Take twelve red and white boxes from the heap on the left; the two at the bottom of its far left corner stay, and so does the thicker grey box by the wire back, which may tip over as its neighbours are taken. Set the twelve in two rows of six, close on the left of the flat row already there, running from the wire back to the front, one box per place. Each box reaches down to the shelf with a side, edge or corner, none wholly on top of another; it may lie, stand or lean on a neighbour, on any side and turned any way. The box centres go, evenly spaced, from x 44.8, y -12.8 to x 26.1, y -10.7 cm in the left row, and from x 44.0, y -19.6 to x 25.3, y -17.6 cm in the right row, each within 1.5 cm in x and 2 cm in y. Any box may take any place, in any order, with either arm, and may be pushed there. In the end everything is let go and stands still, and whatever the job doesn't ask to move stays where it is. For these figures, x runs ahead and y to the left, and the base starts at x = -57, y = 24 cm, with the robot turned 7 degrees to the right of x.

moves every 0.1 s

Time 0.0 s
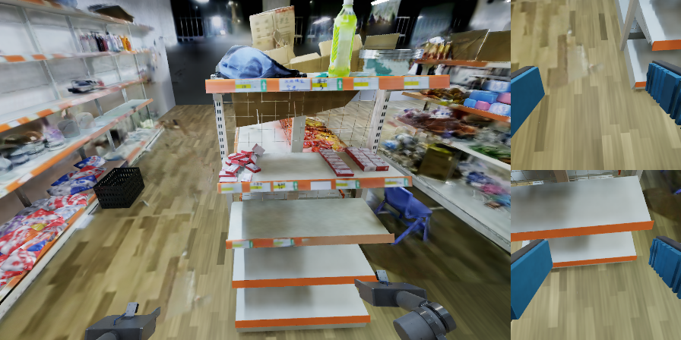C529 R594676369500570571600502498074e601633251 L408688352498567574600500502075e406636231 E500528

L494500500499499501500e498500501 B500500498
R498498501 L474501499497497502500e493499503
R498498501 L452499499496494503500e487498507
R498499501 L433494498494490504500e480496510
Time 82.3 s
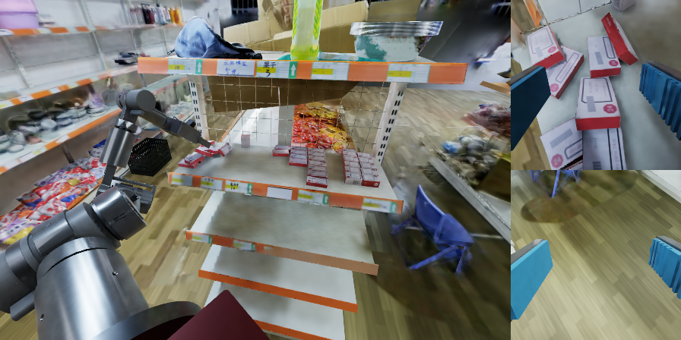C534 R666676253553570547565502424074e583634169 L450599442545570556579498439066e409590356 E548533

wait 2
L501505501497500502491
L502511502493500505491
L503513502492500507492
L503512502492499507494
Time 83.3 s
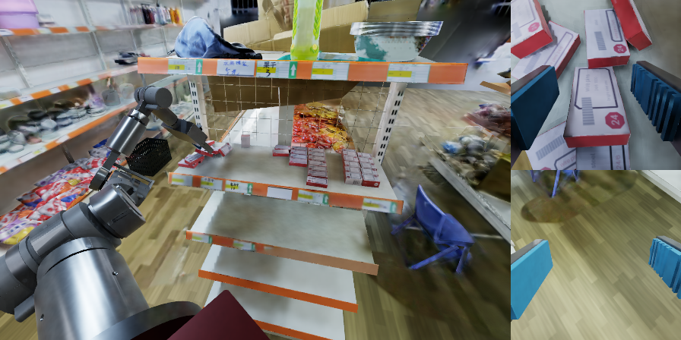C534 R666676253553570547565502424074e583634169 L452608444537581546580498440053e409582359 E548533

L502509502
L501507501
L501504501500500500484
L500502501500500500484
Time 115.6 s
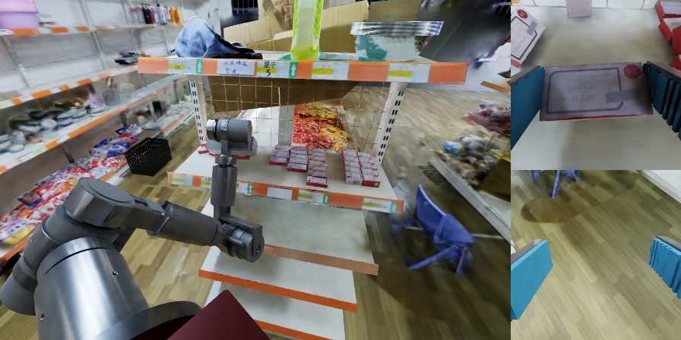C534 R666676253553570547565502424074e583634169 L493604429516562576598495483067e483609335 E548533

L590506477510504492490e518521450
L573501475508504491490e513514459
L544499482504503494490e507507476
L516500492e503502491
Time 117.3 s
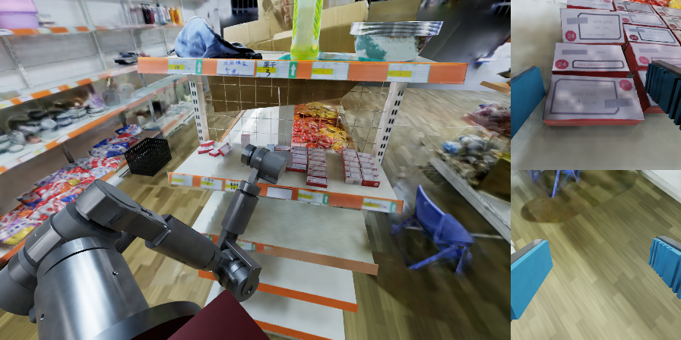C534 R666676253553570547565502424074e583634169 L521610424530555578595484475074e482617326 E548533

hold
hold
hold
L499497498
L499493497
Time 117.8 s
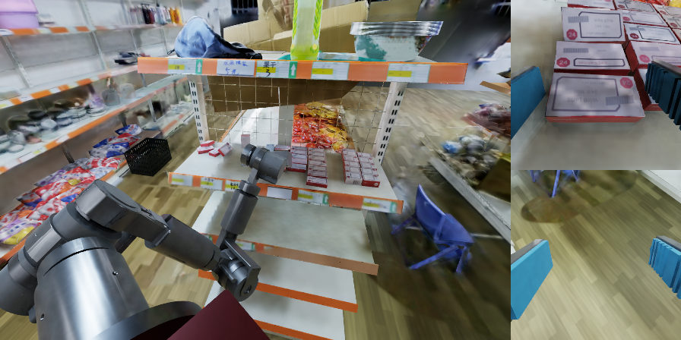C534 R666676253553570547565502424074e583634169 L520610423530555578596484475074e481617327 E548533

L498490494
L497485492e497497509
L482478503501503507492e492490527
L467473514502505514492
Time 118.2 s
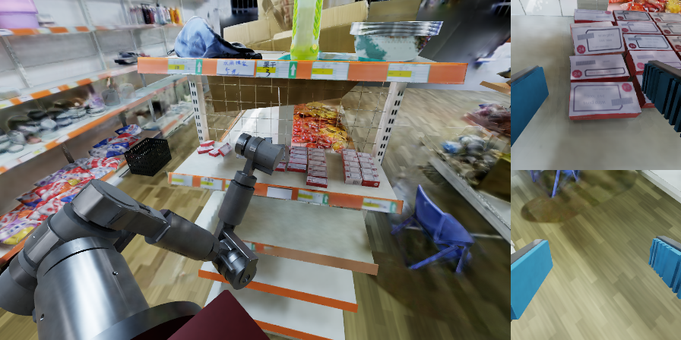C534 R666676253553570547565502424074e583634169 L515602423528557577596492472068e480614333 E548533

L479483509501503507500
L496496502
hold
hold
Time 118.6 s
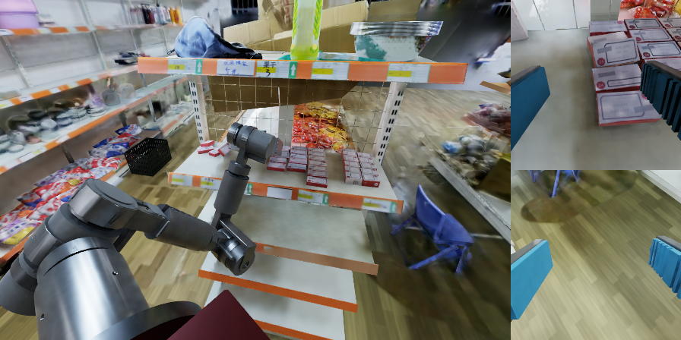C534 R666676253553570547565502424074e583634169 L511599425527557577595495470067e479611338 E548533

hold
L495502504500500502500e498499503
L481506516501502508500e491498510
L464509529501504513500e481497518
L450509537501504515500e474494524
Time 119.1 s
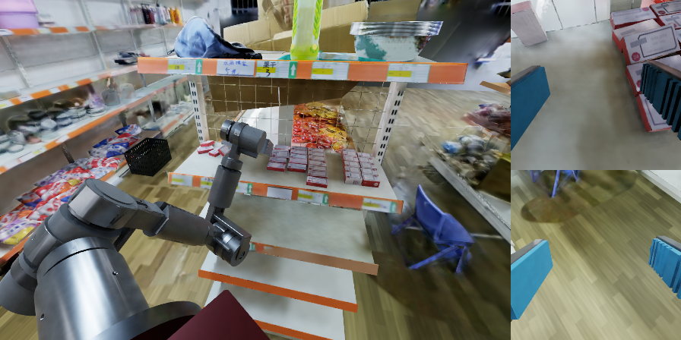C534 R666676253553570547565502424074e583634169 L500602433522561576594509466067e473610343 E548533

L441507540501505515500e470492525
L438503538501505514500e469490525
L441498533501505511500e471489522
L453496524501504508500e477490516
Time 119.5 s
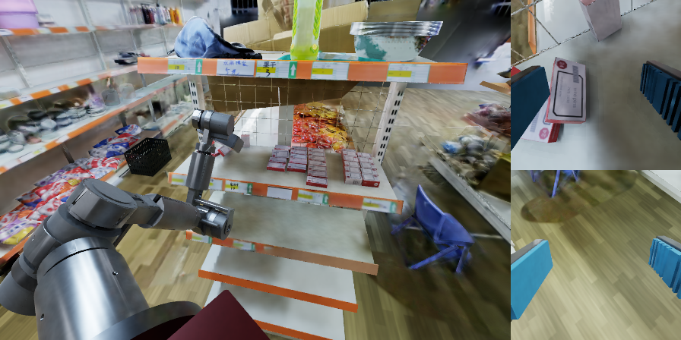C534 R666676253553570547565502424074e583634169 L474603447515564575587528459067e461606352 E548533

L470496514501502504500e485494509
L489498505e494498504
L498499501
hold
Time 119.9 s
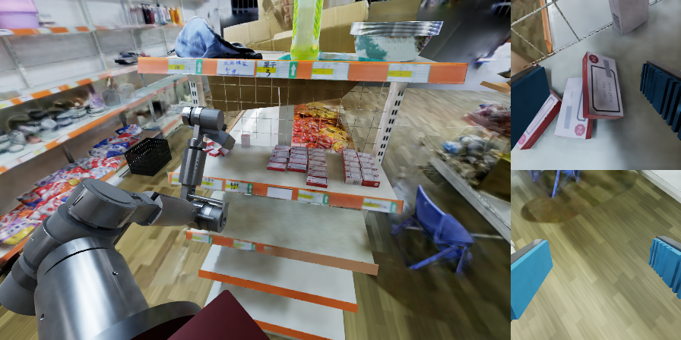C534 R666676253553570547565502424074e583634169 L469602450515564576585530458067e458605354 E548533

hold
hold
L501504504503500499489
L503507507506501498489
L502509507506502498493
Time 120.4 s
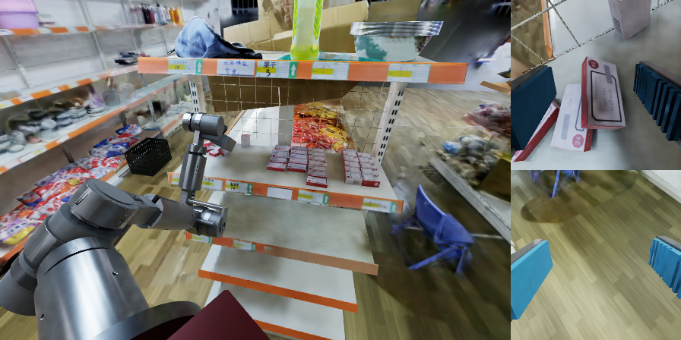C534 R666676253553570547565502424074e583634169 L470604452517559579585531458056e457608351 E548533

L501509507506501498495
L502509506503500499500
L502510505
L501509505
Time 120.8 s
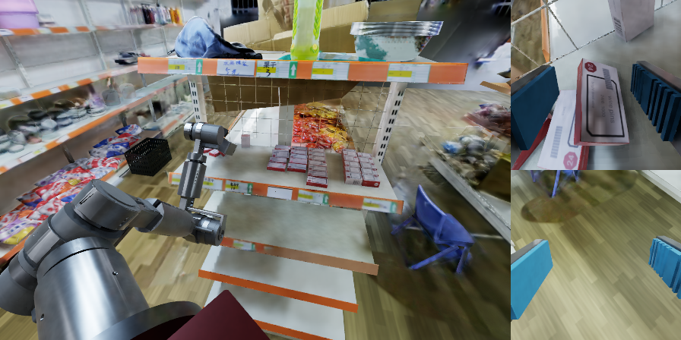C534 R666676253553570547565502424074e583634169 L471607454518555581585532459053e456612348 E548533

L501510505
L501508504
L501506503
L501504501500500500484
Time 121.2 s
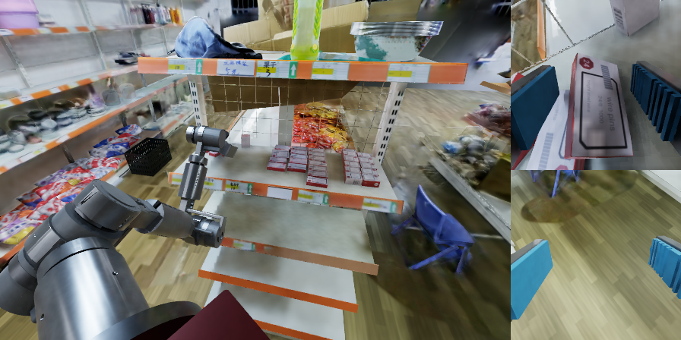C534 R666676253553570547565502424074e583634169 L471610456518556581585532459047e456612348 E548533

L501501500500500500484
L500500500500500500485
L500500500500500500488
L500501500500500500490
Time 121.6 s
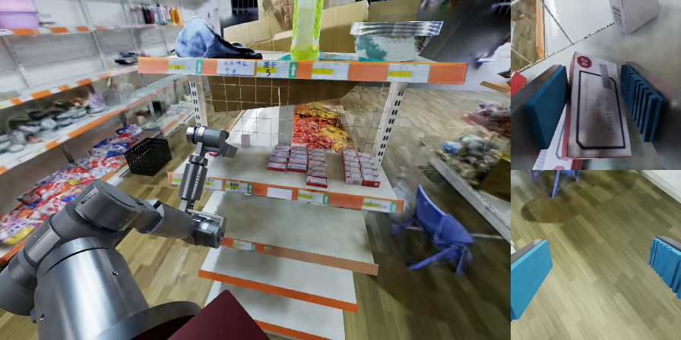C534 R666676253553570547565502424074e583634169 L471611456518556581585532459038e456613348 E548533

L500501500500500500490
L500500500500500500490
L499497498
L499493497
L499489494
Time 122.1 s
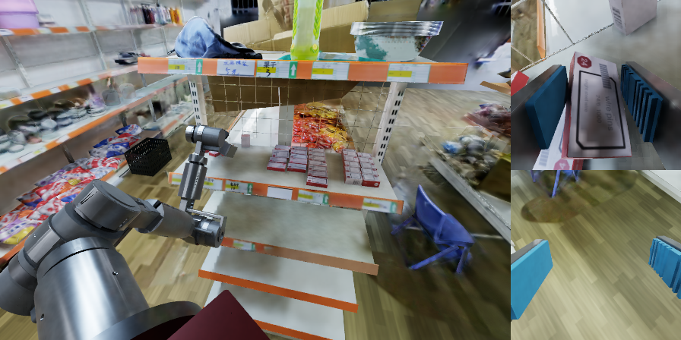C534 R666676253553570547565502424074e583634169 L471609455518556581585532459038e456612348 E548533

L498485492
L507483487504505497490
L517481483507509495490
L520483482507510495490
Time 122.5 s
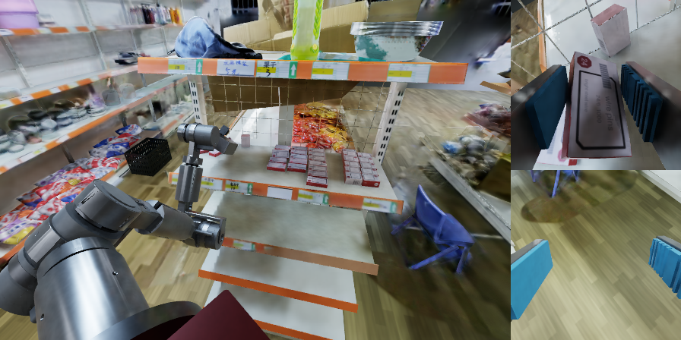C534 R666676253553570547565502424074e583634169 L476601449528549583583531454038e456614346 E548533

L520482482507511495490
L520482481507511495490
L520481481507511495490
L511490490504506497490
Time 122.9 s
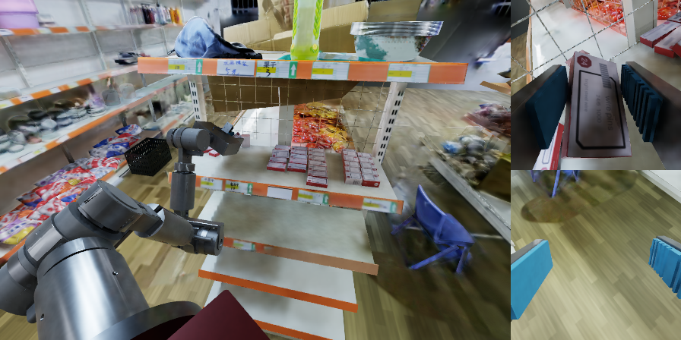C534 R666676253553570547565502424074e583634169 L484593442544538582577531444038e455616344 E548533

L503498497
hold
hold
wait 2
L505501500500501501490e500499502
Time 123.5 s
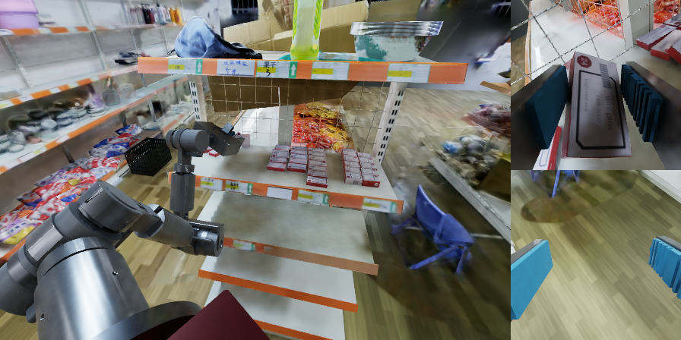C534 R666676253553570547565502424074e583634169 L485593441544537581577531444038e455616344 E548533

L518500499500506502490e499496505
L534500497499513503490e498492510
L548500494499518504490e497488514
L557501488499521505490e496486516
